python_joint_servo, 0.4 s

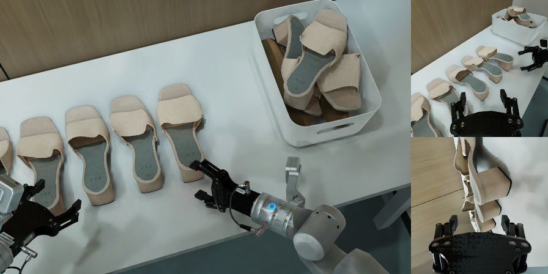R joints 20 16 -29 -73 129 14 -19, 575 -18 83, 70 62 -35, -45 0 -89, 70. L joints -44 59 59 -81 -59 11 -27, 572 239 185, 64 -61 -46, -69 -72 0, 70. Camera 198 76 1055, 43 -12 -89, -27 -96 0
right.servo_j([0.344, 0.273, -0.512, -1.268, 2.247, 0.239, -0.331])
right.gripper.move(0.070)
left.servo_j([-0.768, 1.029, 1.032, -1.405, -1.032, 0.201, -0.479])
left.gripper.move(0.070)

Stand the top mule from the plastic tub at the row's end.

right.servo_j([0.347, 0.275, -0.511, -1.274, 2.244, 0.237, -0.332])
right.gripper.move(0.071)
left.gripper.move(0.071)
